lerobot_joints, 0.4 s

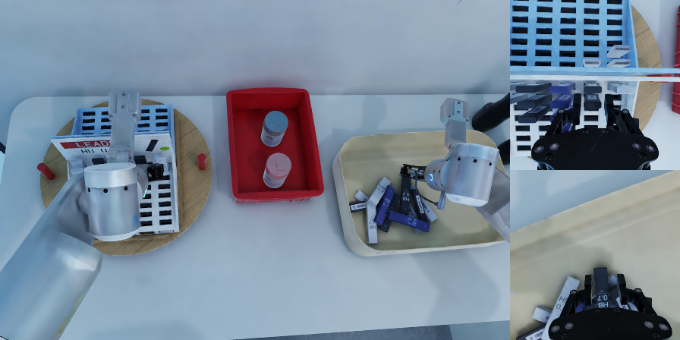R joints 74 30 -80 -65 134 36 -70, 595 -222 64, 34 -15 -93, -25 -96 7, 30. L joints -79 53 79 -83 -123 48 50, 579 329 143, 50 3 -86, 6 -100 0, 27. Camera 300 203 868, 35 -10 -93, -3 -99 10
{"right_j1.pos": 74.5, "right_j2.pos": 30.0, "right_j3.pos": -80.3, "right_j4.pos": -64.9, "right_j5.pos": 134.5, "right_j6.pos": 35.7, "right_j7.pos": -69.6, "right_grip.pos": 43, "left_j1.pos": -79.5, "left_j2.pos": 52.5, "left_j3.pos": 78.8, "left_j4.pos": -83.0, "left_j5.pos": -123.4, "left_j6.pos": 48.2, "left_j7.pos": 49.5, "left_grip.pos": 39}

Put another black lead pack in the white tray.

{"right_j1.pos": 74.6, "right_j2.pos": 27.9, "right_j3.pos": -81.1, "right_j4.pos": -61.1, "right_j5.pos": 133.0, "right_j6.pos": 37.5, "right_j7.pos": -67.4, "right_grip.pos": 41, "left_j1.pos": -79.5, "left_j2.pos": 52.5, "left_j3.pos": 78.8, "left_j4.pos": -83.0, "left_j5.pos": -123.4, "left_j6.pos": 48.2, "left_j7.pos": 49.5, "left_grip.pos": 39}
